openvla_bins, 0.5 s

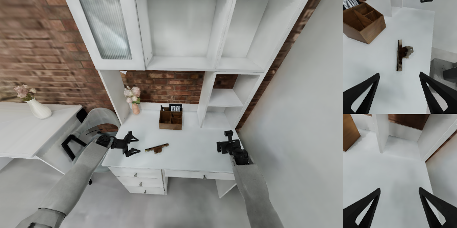R 359 192 776, 9 -11 99, 99 -13 -10, 89. L -226 214 780, 78 25 57, 32 64 -70, 89. Base. Camera 779, 0 -74 -67

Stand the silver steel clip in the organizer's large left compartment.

128 128 128 128 128 128 253 128 128 128 128 128 128 246 133 124 128
